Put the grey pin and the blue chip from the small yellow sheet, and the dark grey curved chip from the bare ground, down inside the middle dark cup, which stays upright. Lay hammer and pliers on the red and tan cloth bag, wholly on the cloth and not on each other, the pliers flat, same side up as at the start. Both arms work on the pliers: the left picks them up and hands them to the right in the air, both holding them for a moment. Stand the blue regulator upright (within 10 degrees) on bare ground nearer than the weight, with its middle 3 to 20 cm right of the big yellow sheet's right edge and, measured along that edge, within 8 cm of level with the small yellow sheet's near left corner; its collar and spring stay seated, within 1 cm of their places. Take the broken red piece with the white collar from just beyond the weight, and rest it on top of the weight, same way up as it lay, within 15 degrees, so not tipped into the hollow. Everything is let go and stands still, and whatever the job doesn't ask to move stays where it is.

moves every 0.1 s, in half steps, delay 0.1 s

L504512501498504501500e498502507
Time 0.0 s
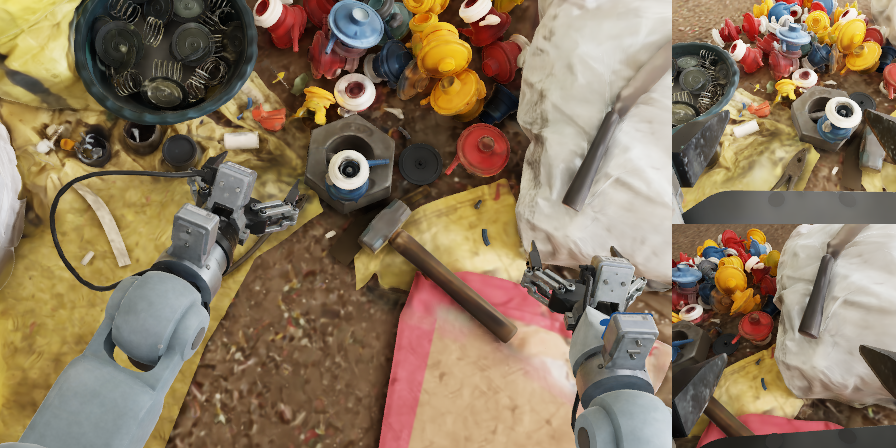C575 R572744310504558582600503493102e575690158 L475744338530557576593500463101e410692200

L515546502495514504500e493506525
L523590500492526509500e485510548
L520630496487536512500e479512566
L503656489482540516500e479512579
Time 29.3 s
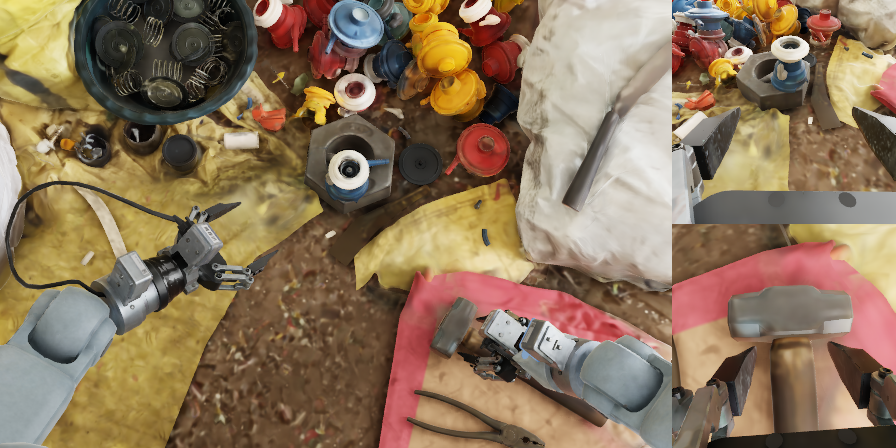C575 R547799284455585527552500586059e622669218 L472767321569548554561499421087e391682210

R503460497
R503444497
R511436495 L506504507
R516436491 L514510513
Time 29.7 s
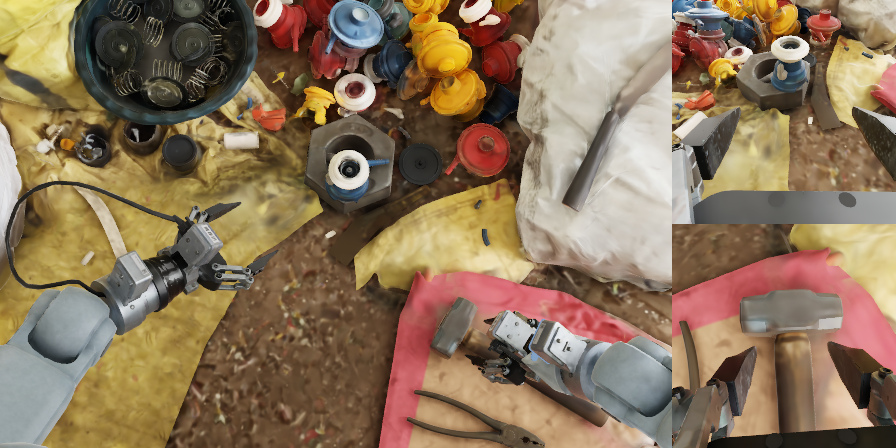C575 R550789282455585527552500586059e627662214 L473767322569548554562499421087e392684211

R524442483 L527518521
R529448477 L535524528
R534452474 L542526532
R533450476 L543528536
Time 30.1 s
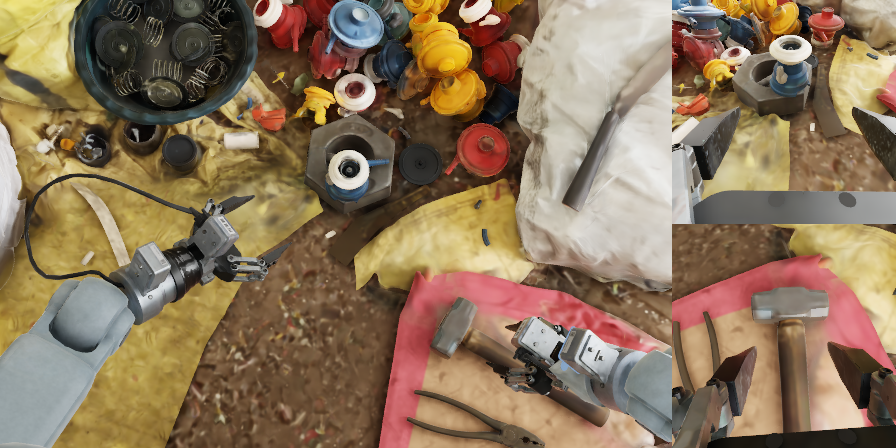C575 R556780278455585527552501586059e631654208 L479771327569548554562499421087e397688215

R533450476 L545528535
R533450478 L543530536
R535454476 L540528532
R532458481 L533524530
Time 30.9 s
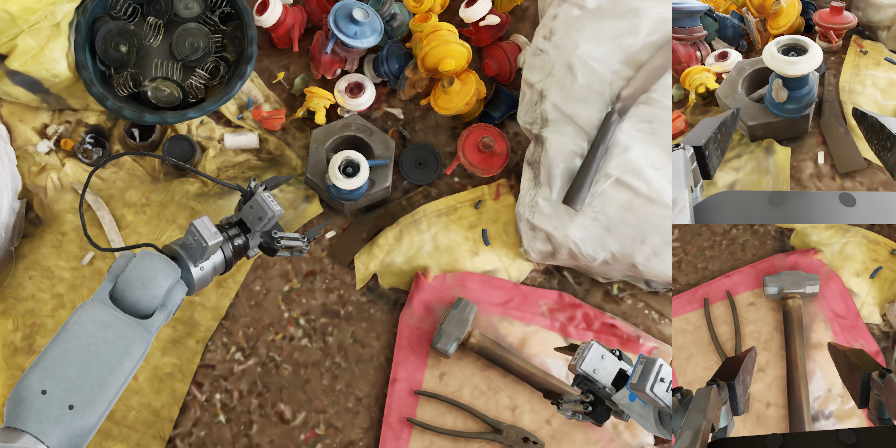C575 R568766269455585527552501586059e636638197 L491780336569548554562499421087e407696224

R511482495 L508504506
R507484496 L507504504
R504490499 L503502503
R504490499
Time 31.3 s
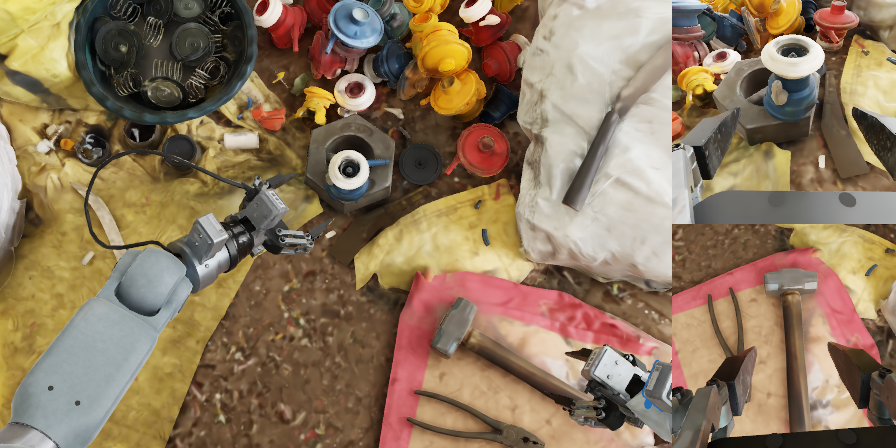C575 R570764268455585527552501586059e637635195 L492780337569548554562499421087e408697225

R506488498
R510486497
R506488498
R502492499
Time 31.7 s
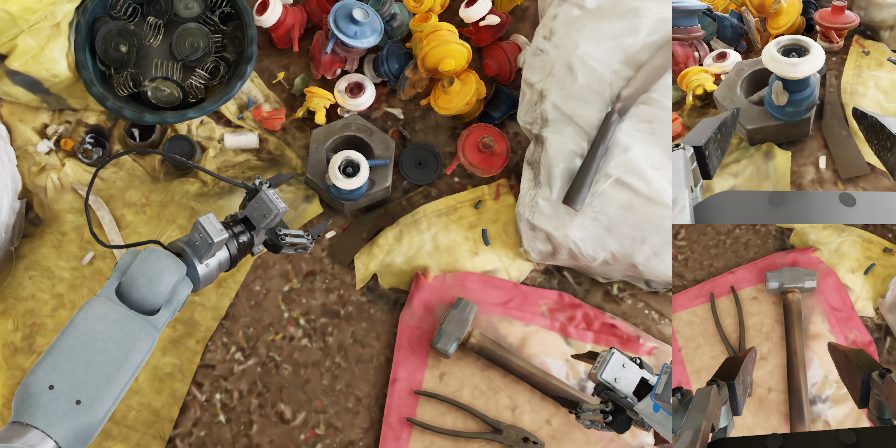C575 R571762266455585527552501586059e637633193 L492780337569548554562499421087e408697225

R499494502
R499496502
R499498502
R499498502
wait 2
L508506506500500500493
L518510513500500500493
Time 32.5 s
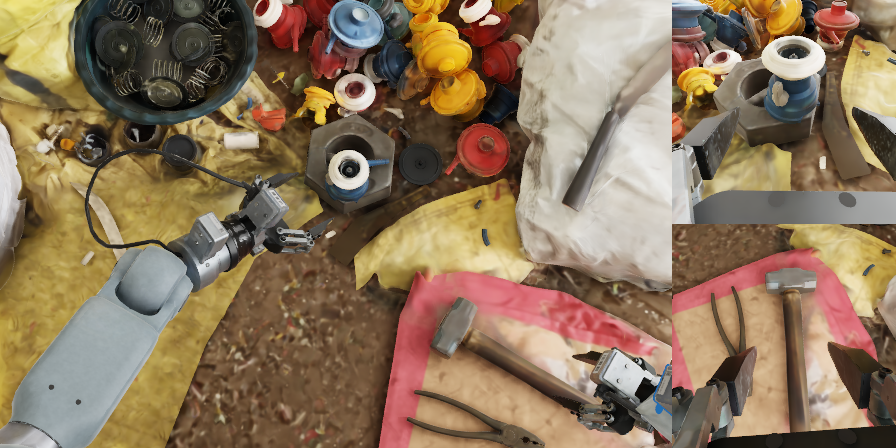C575 R571762267455585527552501586059e637633193 L493781338569548554561500421084e410698227

L534518524499500498494
L537522529
L527518521
L521516517
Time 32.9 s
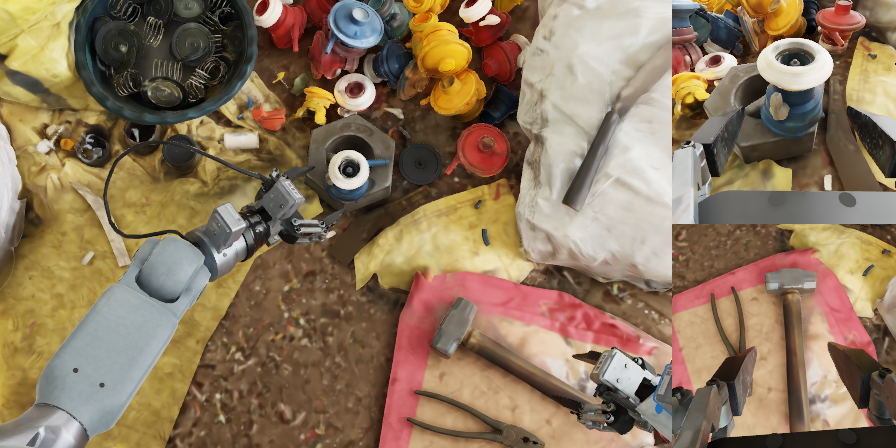C575 R571762267455585527552501586059e637633193 L499784343570548554561499421081e415700232

L521516515
L523514514
L516512514
L513510511
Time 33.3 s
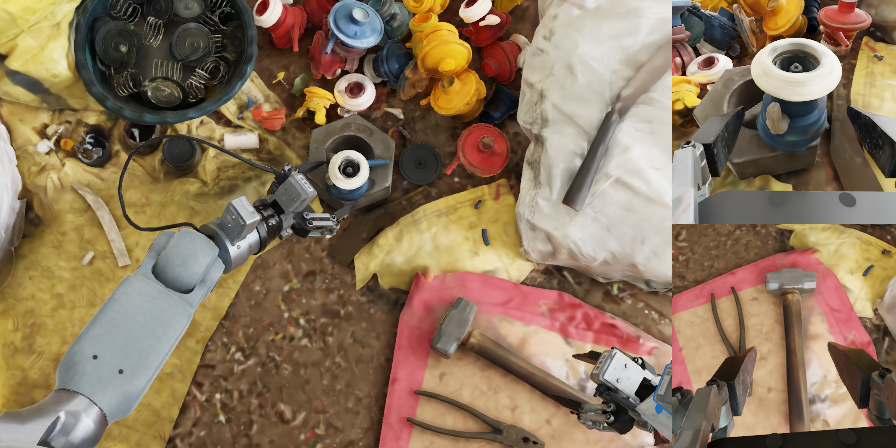C575 R571762267455585527552501586059e637633193 L502787345570548554561499421081e418702235

L508506506
L507504504
L510506506
L513506509
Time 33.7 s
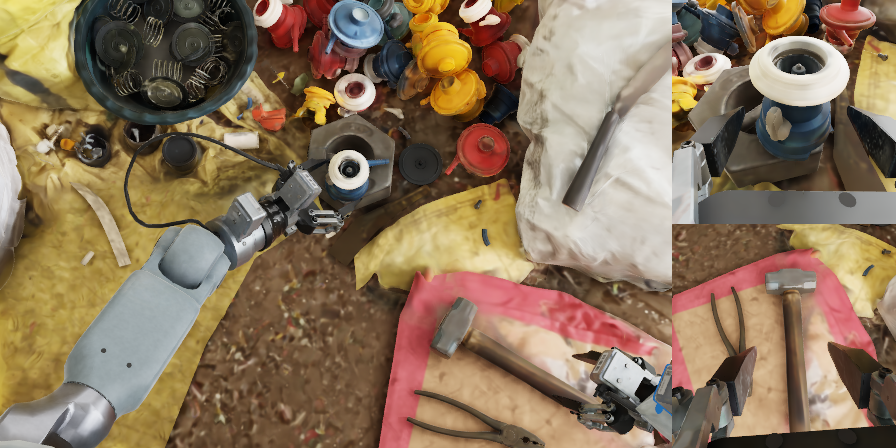C575 R571762267455585527552501586059e637633193 L504788346570548554561499421081e420702237

L513508509
L505504505500500500460
L502502501500500500460
L502500499500500500460
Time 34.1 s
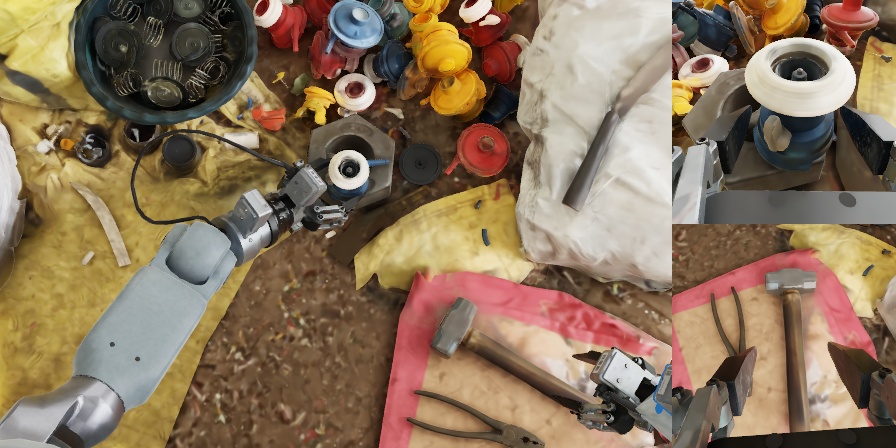C575 R571762267455585527552500586059e637633193 L505789347570548554561499421055e422703238

L502500499500500500460
L502500499500500500460
L502500499500500500460
hold
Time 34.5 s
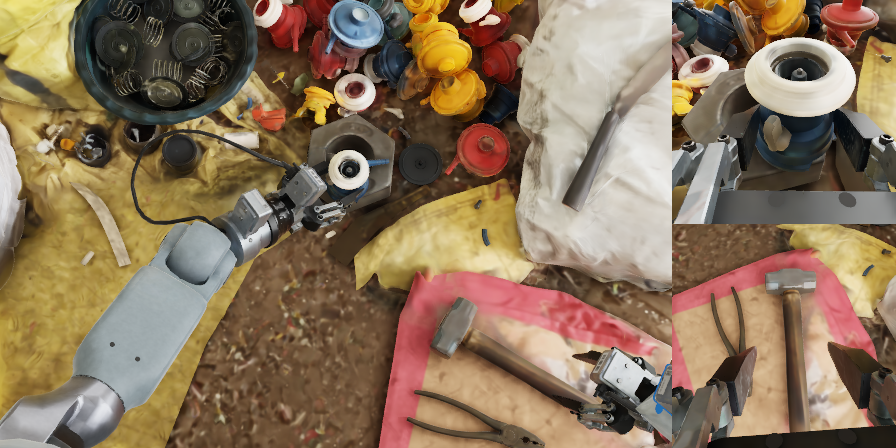C575 R571762267455585527552500586059e637633193 L505789347570548554561499421055e421702237

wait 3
L500488500
L500476500
L494472479
L487472460
L483488438
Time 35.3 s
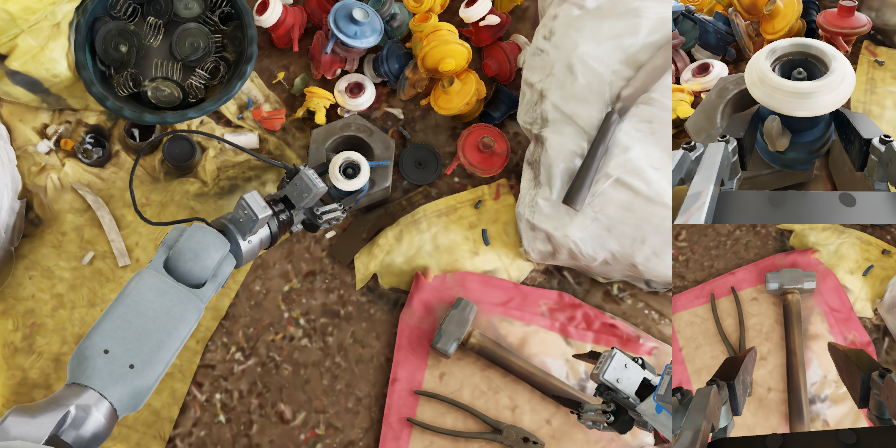C575 R571762267455585527552500586059e637633193 L504785341570548553561499421055e418701232

L481494435
L481496435
L480496435
L480498435
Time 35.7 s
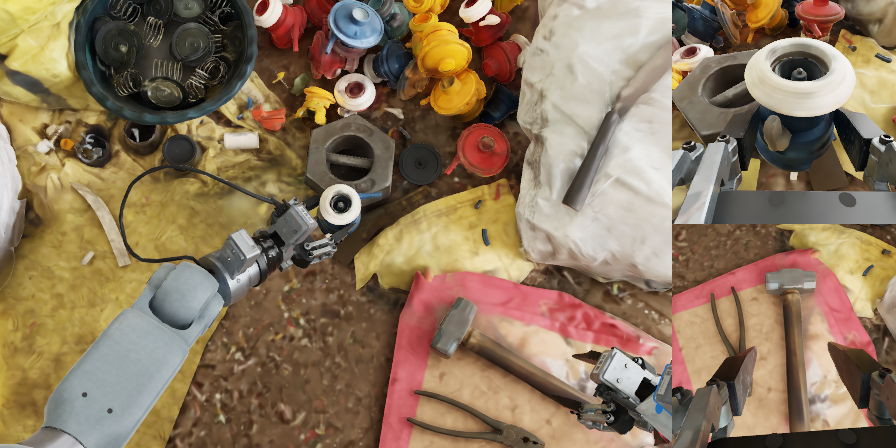C575 R571762267455585527552500586059e637633193 L501786329570548553561499421055e413699222

L480498435
L480500435
L481502435
L481516441
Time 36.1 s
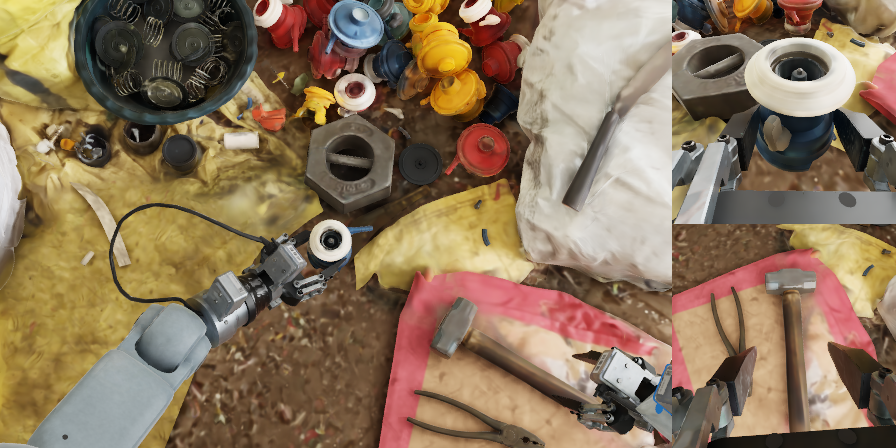C575 R571762267455585527552500586059e637633193 L497787316570548553561499421055e409696214

L484524452
L487522470
L496526485
L499528496
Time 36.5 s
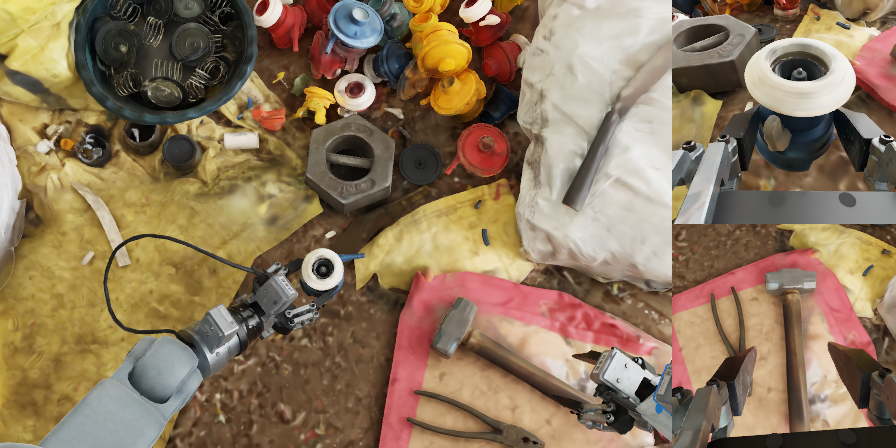C575 R571762267455585527552500586059e637633193 L495792309570548553561499421055e409695210

L499528498
L498522501
L499516502
L499508502
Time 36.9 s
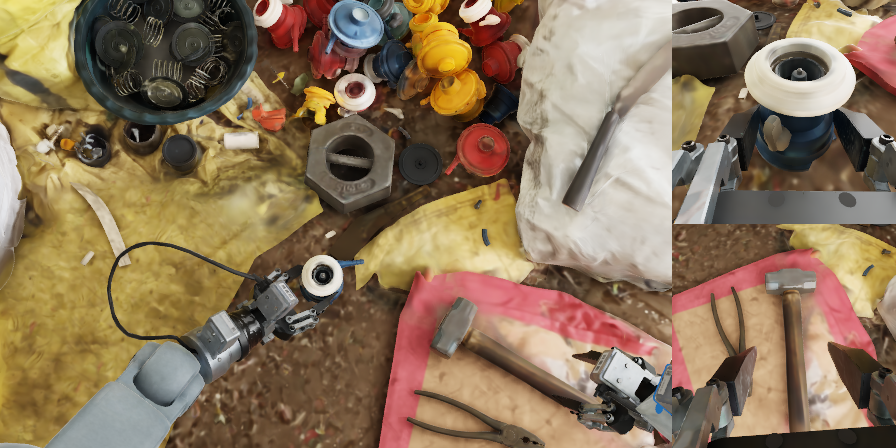C575 R571762267455585527552500586059e637633193 L495797308570548553561499421055e411696212

L501506502
L502508501
L503512503
L501512504
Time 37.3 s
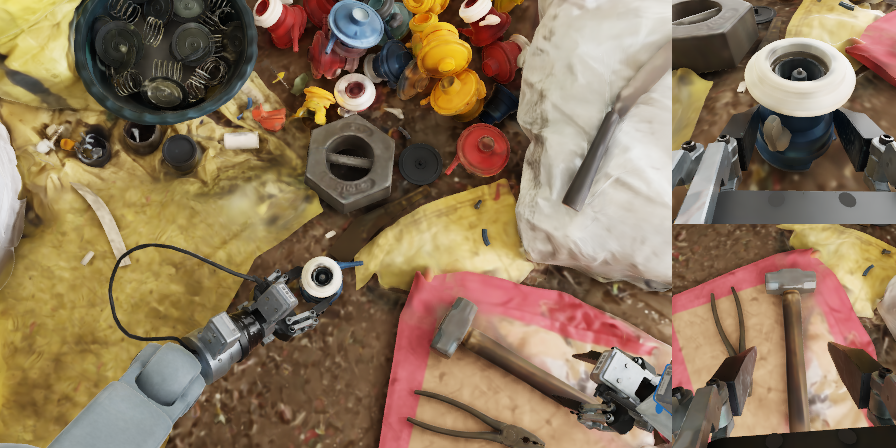C575 R571762267455585527552500586059e637633193 L495799308570548553561499421055e412697213

L499506502
L501500502
L502498501
L503496503
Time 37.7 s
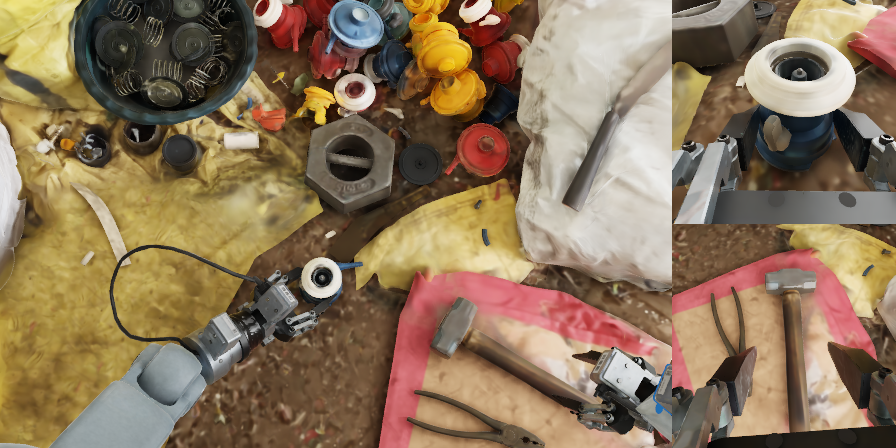C575 R571762267455585527552500586059e637633193 L495800308570548553561499421055e413698214

L501496504
L501496502
L501496502
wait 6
L500500500500500500534
L500500500500500500534
L498502501500500500530
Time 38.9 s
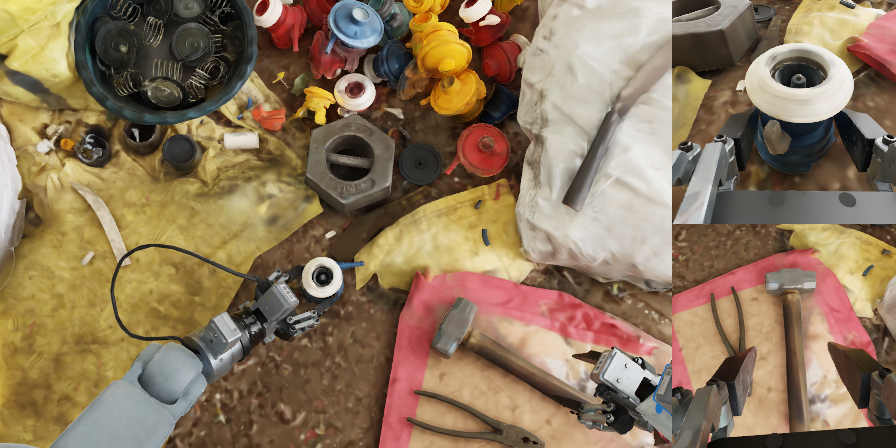C575 R571762267455585527552500586059e637633193 L495799309570547554561499421081e413698214

L498504499500500500512
L498504499
hold
hold
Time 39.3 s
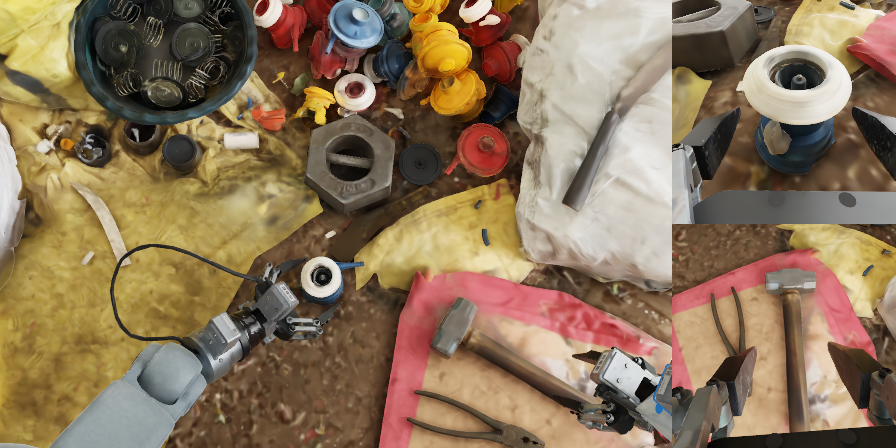C575 R571762267455585527552500586059e637633193 L495800309570547554561499421087e413697213

hold
L492494494
L484484488
L476464480
L473448477
L482432482
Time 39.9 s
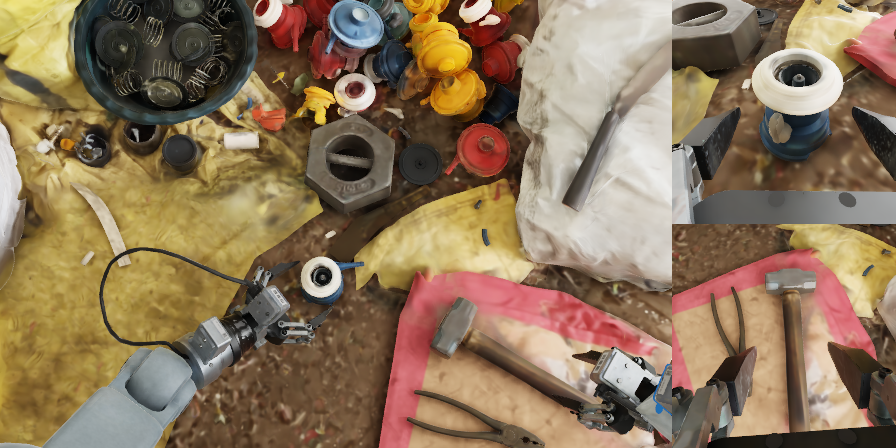C575 R571762267455585527552500586059e637633193 L490793305570548554561499421087e407693208

L491424490
L499418498502500499460
L502420499502500499460
L509422504502500499461
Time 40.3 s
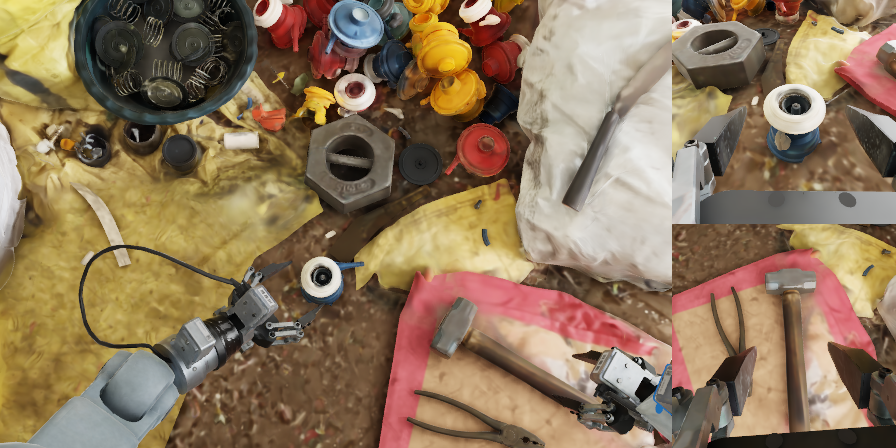C575 R571762267455585527552500586059e637633193 L489780304569548554562499421059e401687204

L515424508502500499479
L515438510501500498491
L513454509
L507478502
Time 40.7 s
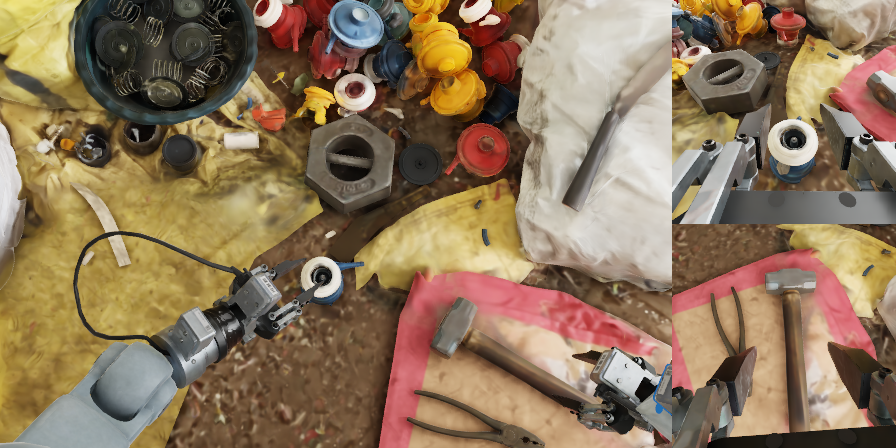C575 R571762267455585527552500586059e637633193 L491769306569548554562499421040e397684201

L504490499
hold
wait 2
L505502511499500502500
L510504522497500505500
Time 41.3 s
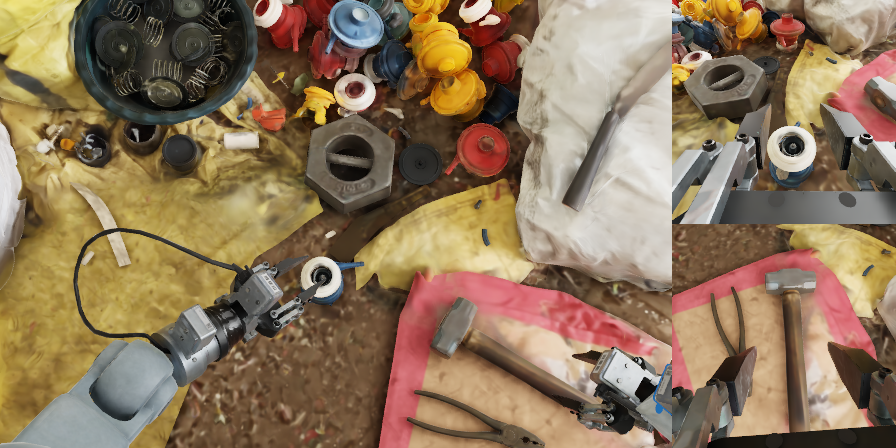C575 R571762267455585527552500586059e637633193 L492769307569549554562499421040e398685203

L524502541496500507500
L531502551493498510500
L538500562493498512500
L539500564495498512500
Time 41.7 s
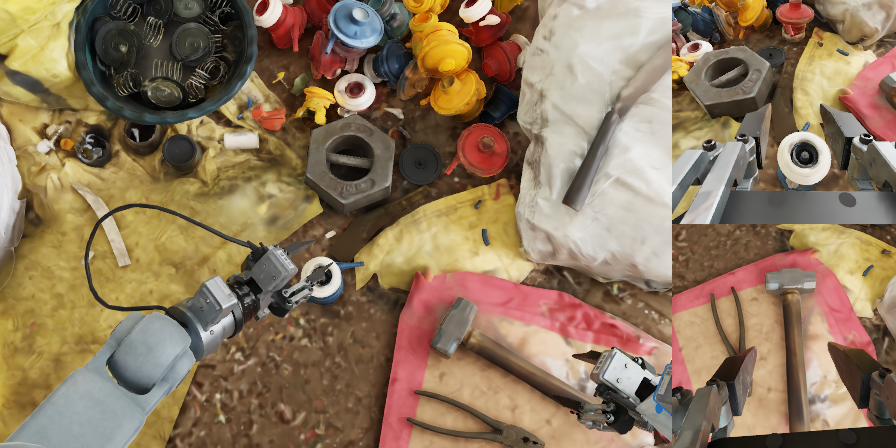C575 R571762267455585527552500586059e637633193 L495771315564557551563500422040e401689208

L539500566495498512500
L538504562493498512500
L539506564493498512500
L537506564493498510500
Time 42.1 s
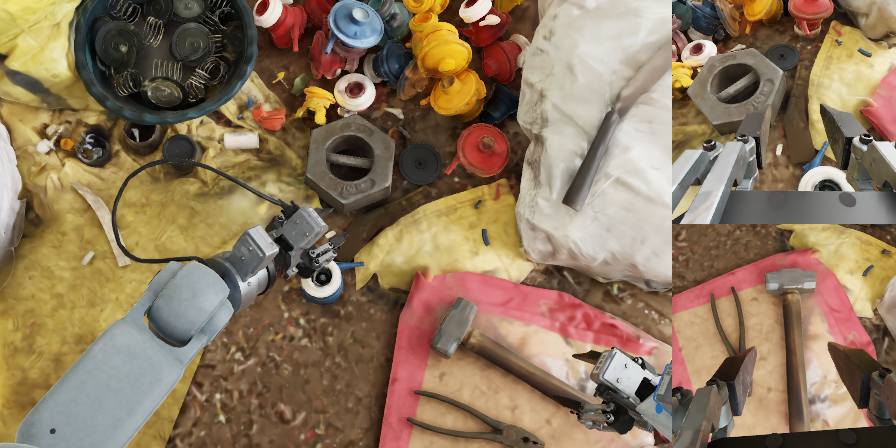C575 R571762267455585527552500586059e637633193 L503773329556567549564502423040e409697221

L537506564493498510500
L536508562493498512500
L538508562491498513500
L536508562491498513500
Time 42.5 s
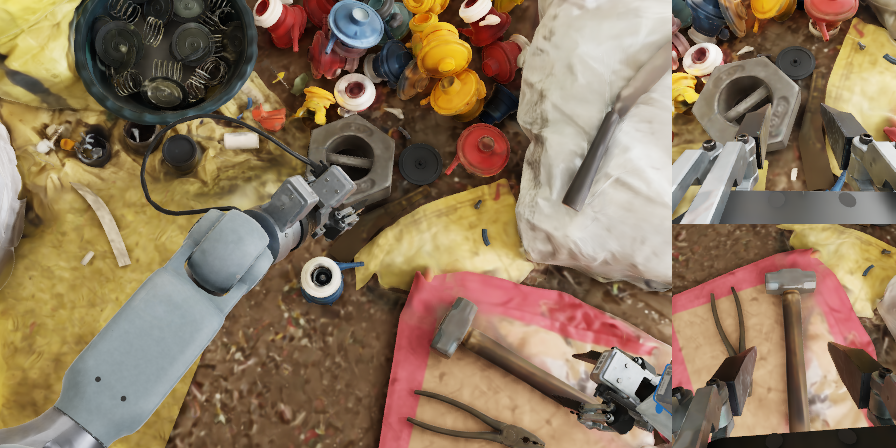C575 R571762267455585527552500586059e637633193 L508775339549574546566503425040e418701233

L537506564493498512500
L536510562491498513500
L536510561491498513500
L534508563492498515500
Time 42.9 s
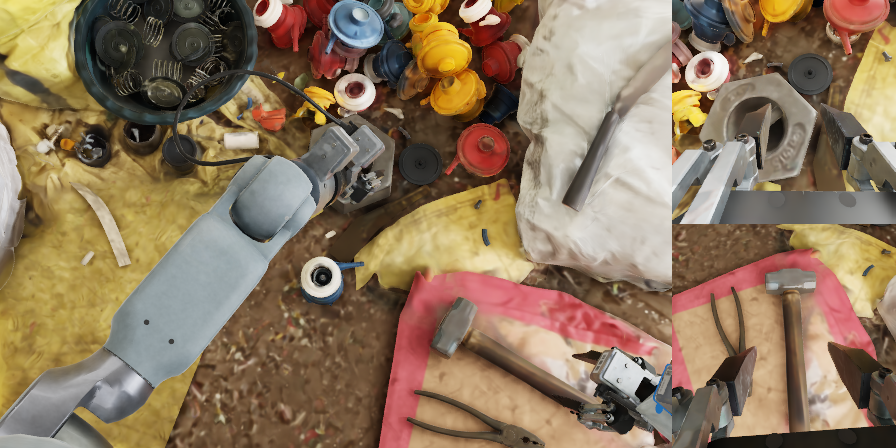C575 R571762267455585527552500586059e637633193 L516776352543580542567504426040e425700252

L528514561491500519500e455394723
L515522568489500526500e495388711
L503530578490498530500e541402673
L503522576497500526500e562428617
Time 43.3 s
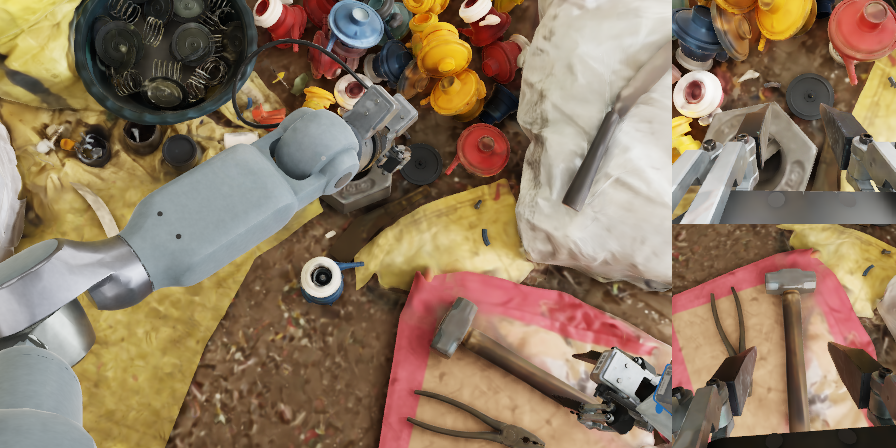C575 R571762267455585527552500586059e637633193 L523779362534587536568504427040e426688280

L509516547498500515500
L505524526500500506500
L502530516
L501530510e522484521
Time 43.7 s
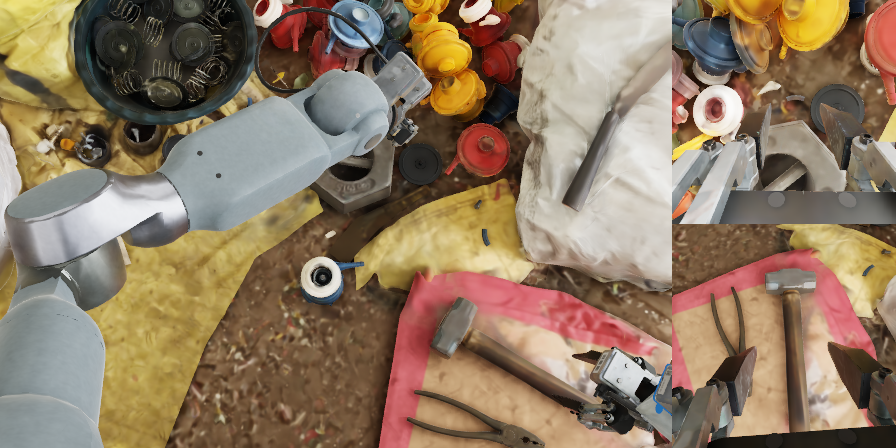C575 R571762267455585527552500586059e637633193 L525784368529589535568507427040e435680292

L505522509e519480524
L500514515
L502508508
L503510503
